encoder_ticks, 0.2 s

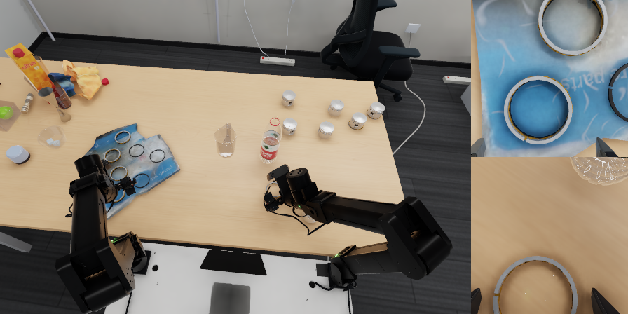R joints 37 77 24 8 2 -2, 260 -118 15, 55 39 -74, 58 -81 0, 72. L joints 31 54 32 -41 1 -1, 189 414 55, 35 22 -91, 52 -86 0, 72. Camera -158 1 867, 54 3 -84, 6 -100 1
2474,2926,2320,2143,2074,2031,72,2406,2661,2412,1583,2058,2041,72

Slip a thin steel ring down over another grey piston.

2474,2926,2319,2144,2074,2031,73,2406,2664,2416,1587,2057,2042,72
